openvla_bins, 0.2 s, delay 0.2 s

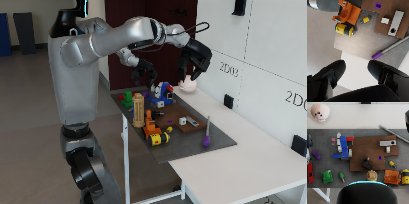R 113 -76 905, -20 95 25, 77 -1 64, 34, tips -16 63 128, -16 106 125, -50 44 59. L -38 -83 1314, 3 97 24, 86 -15 48, 53, tips 13 52 125, 14 114 132, 46 41 54. Camera 514, 1 -92 -40

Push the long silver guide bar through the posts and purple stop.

128 128 128 128 128 128 108 128 128 128 128 128 128 128 128 128 128 128 127 135 153 138 120 128 129 128 128 128 128 128 128 128
